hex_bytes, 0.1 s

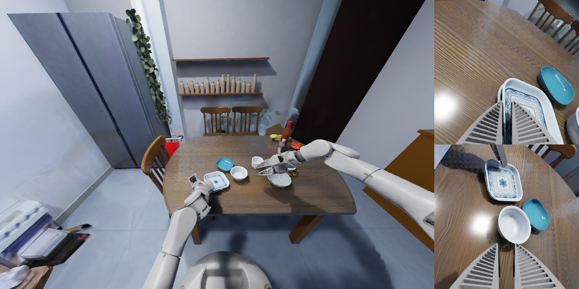R 244 550 526, -54 76 37, -14 -52 84, 23. L -77 638 514, 1 61 79, 81 -47 35, 12. Base. Camera 689, -1 56 83, 100 2 0

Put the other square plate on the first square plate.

800800800800800800CC78047FD7CF8048097FBE40800800800
